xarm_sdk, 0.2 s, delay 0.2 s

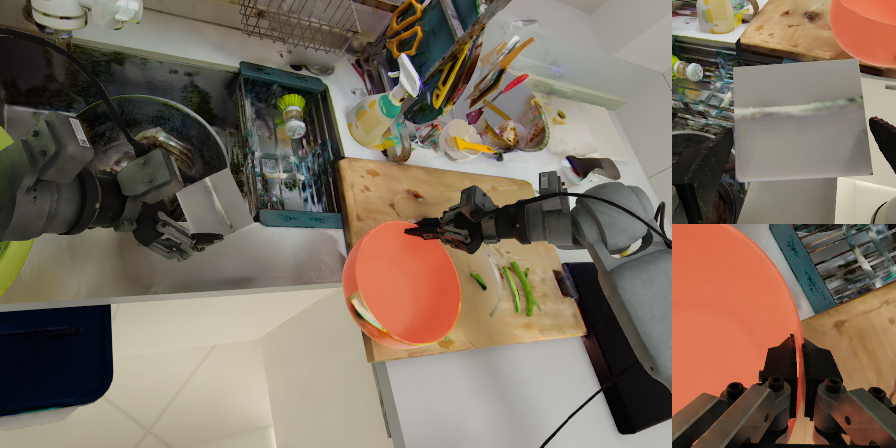R 404 -322 339, 28 50 -82, 87 -49 0, 7. L 416 33 377, 19 -85 -50, -96 -26 7, 83. Camera 153 199 918, 35 -51 -78, -20 -86 47
right.set_servo_cartesian([403.7, -321.9, 339.4, 179.8, -34.9, 60.8])
right.set_gripper_position(57)
left.set_servo_cartesian([416.3, 33.3, 377.1, 172.0, -59.8, -67.9])
left.set_gripper_position(705)

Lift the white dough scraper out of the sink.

right.set_servo_cartesian([448.1, -208.9, 334.4, 179.8, -35.1, 72.2])
right.set_gripper_position(0)
left.set_servo_cartesian([425.5, 55.1, 400.3, 179.1, -65.1, -86.1])
left.set_gripper_position(563)
